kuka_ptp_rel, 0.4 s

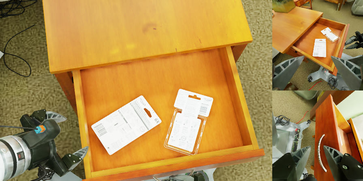R joints -128 -61 59 -86 -58 -6 -8, 168 -71 -68, 57 51 -65, 76 -3 65, 36. L joints 116 -58 -95 -112 11 22 -63, 308 153 103, 29 -59 -75, -90 -44 0, 79. Camera 93 52 948, 32 -7 -94, -21 -98 0

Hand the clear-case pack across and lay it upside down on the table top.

R: PTP_REL {A1 -8.54, A2 8.62, A3 3.41, A4 -16.75, A5 0.72, A6 6.64, A7 7.14}
R: GRIP(36.3)
